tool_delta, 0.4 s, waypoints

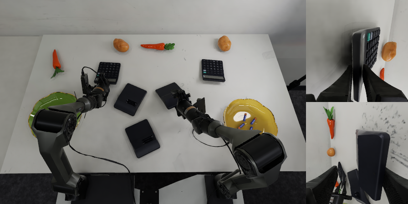R 110 774 363, -35 57 74, 24 82 -51, 74. L -240 828 482, 5 62 79, 5 -79 61, 16. Camera 857, 0 91 41, 100 0 0

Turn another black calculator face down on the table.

R497554495469500500502 L503500501499500498484
